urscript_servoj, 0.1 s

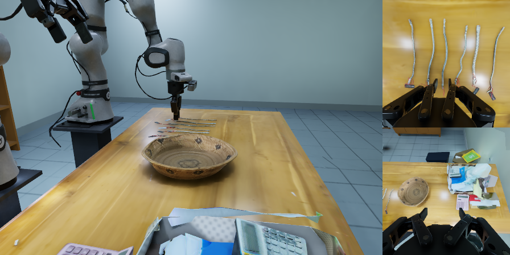R joints -2 -64 -9 -164 -7 126 -6, 342 -362 387, 44 -2 -90, 0 -100 2, 89. L joints 8 8 1 -160 -1 168 8, 369 363 42, 1 0 -100, 2 -100 0, 36. Camera 646 -858 391, -16 94 -31, 99 17 0
servoj([-0.0293, -1.1123, -0.1561, -2.8592, -0.1155, 2.2024, -0.1100]) # right
rq_move(0) # right
servoj([0.1380, 0.1312, 0.0197, -2.7984, -0.0099, 2.9300, 0.1324]) # left
rq_move(153) # left

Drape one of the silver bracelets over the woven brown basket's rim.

servoj([0.1380, 0.1478, 0.0270, -2.7907, 0.0123, 2.9322, 0.1181]) # left
rq_move(175) # left
